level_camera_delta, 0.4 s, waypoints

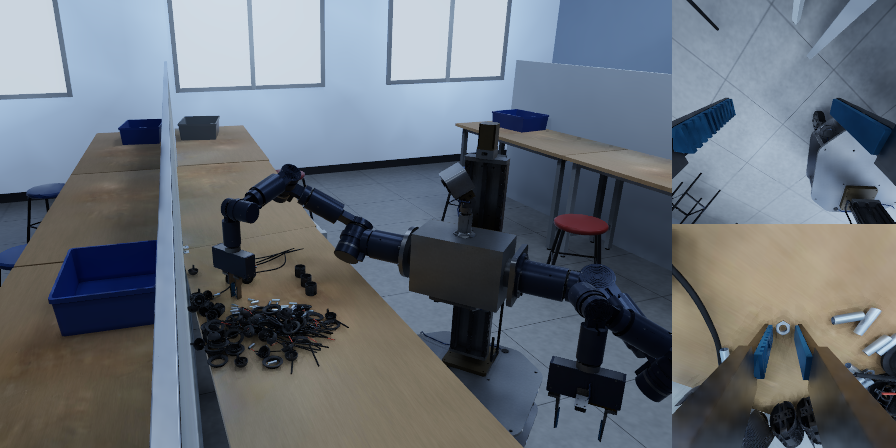R -336 855 1658, 0 100 -1, 79 -1 -61, 22. L 578 910 1070, -4 99 -10, -87 2 50, 92. Base. Head -58 32. Camera 871, 0 34 94, 100 0 0

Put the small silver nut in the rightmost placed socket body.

R499504501500500500483 L500500500500500500500 B500500500 E501499
